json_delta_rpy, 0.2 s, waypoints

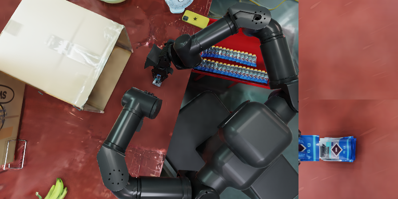R 421 -6 109, -14 35 -93, -92 -39 0, 26. L 375 115 126, 6 -13 -99, 92 39 0, 45. Camera 298 182 1181, 7 -7 -100, -70 -71 0

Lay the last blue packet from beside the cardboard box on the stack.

{"right": {"position": {"x": -0.2, "y": -1.2, "z": -2.0}, "rotation": {"roll": -0.1, "pitch": 0.0, "yaw": 0.2}, "grip": 0.20}, "left": {"position": {"x": 0.2, "y": 0.1, "z": 0.0}, "grip": 0.44}}
